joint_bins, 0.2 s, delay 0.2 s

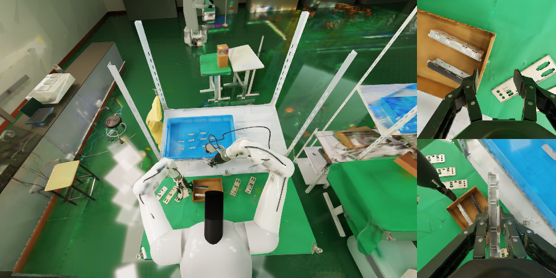R joints 145 -63 -79 81 -77 -83 101, 482 -25 378, 33 38 -86, 76 -66 1, 15. L joints -118 63 95 -59 78 81 45, 406 158 94, -7 -18 -98, -27 95 -16, 57. Camera -98 9 1373, 62 -3 -78, -9 -99 -3

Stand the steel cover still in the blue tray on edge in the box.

101 138 124 129 125 148 93 0 128 120 130 113 136 123 147 164
